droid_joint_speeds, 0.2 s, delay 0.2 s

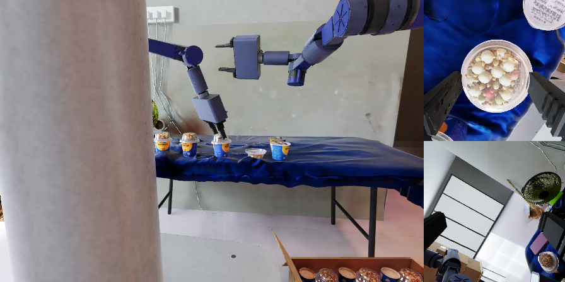R joints -41 85 84 -78 102 73 -40, 496 -69 367, 23 97 7, 51 -6 -86, 82. L joints 19 111 -27 -49 -8 54 -10, 409 -79 89, 27 -32 -91, -80 -59 -3, 53. Camera -411 -202 217, 97 18 -18, 18 -98 0

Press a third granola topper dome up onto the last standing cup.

[0.00, 0.00, 0.00, 0.00, 0.00, 0.00, 0.00, 0.00, 0.00, -0.01, -0.01, -0.08, 0.00, 0.07, 0.00, 0.40]
